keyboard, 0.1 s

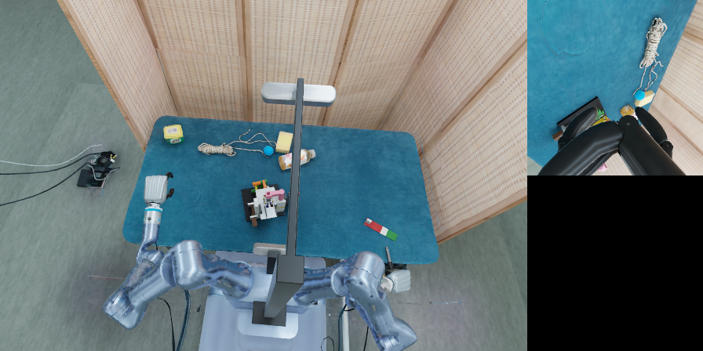R 556 1291 259, -1 51 86, 100 -1 2, 18, tips -29 100 108, -50 114 131, -53 87 95, -55 85 65, -70 83 53. L -346 1078 538, 51 70 50, -1 -57 82, 41, tips 23 97 121, 45 126 140, 38 76 82, 48 74 63, 62 70 51. Camera 1297, 2 88 47, 100 -2 0

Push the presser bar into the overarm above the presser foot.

R> r5 w3 x18 L> z3
